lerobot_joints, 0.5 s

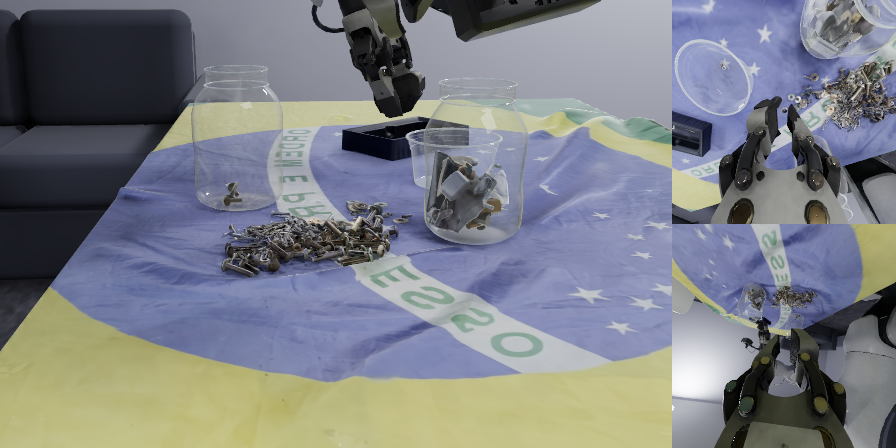R joints 45 -44 -69 -83 123 44 36, 447 -256 243, 4 61 -79, -95 -22 -21, 14. L joints 24 -53 -18 -82 24 11 -62, 512 165 117, 29 -17 -94, -52 -86 -1, 8. Camera 371 -774 266, 7 95 -29, 100 -7 0
{"right_j1.pos": 44.7, "right_j2.pos": -43.8, "right_j3.pos": -69.2, "right_j4.pos": -83.3, "right_j5.pos": 123.4, "right_j6.pos": 44.2, "right_j7.pos": 35.7, "right_grip.pos": 11, "left_j1.pos": 24.2, "left_j2.pos": -53.4, "left_j3.pos": -17.9, "left_j4.pos": -82.4, "left_j5.pos": 23.6, "left_j6.pos": 10.6, "left_j7.pos": -62.2, "left_grip.pos": 6}

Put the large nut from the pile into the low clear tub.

{"right_j1.pos": 44.7, "right_j2.pos": -43.8, "right_j3.pos": -69.2, "right_j4.pos": -83.3, "right_j5.pos": 123.4, "right_j6.pos": 44.2, "right_j7.pos": 35.7, "right_grip.pos": 12, "left_j1.pos": 27.5, "left_j2.pos": -56.5, "left_j3.pos": -25.5, "left_j4.pos": -71.2, "left_j5.pos": 22.8, "left_j6.pos": 19.9, "left_j7.pos": -57.8, "left_grip.pos": 0}
